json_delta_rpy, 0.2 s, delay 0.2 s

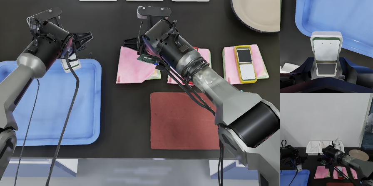R 443 -32 114, 43 4 -90, 2 100 6, 33. L 437 213 118, 42 14 -89, -39 92 -4, 47. Camera 5 -2 854, 38 1 -93, 0 -100 -1

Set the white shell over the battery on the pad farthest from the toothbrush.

{"right": {"position": {"x": -0.6, "y": 2.9, "z": -9.7}, "rotation": {"roll": -0.3, "pitch": 0.8, "yaw": 0.2}, "grip": 0.00}, "left": {"position": {"x": -0.3, "y": -0.4, "z": 0.2}, "grip": 0.05}}
